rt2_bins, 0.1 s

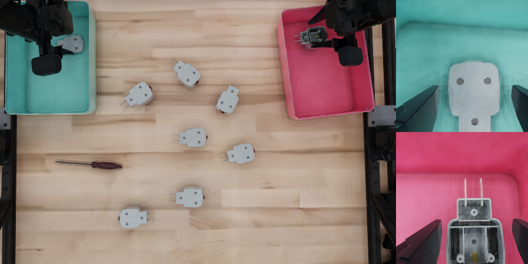R 242 -281 59, -4 53 -84, 99 12 3, 50. L 239 290 30, 3 -31 -95, -100 -10 0, 52. Camera -3 3 700, 4 -2 -100, -1 -100 2

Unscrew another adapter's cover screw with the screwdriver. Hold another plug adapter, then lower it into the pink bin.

0 128 128 130 128 128 128 96 128 128 130 128 128 128 89
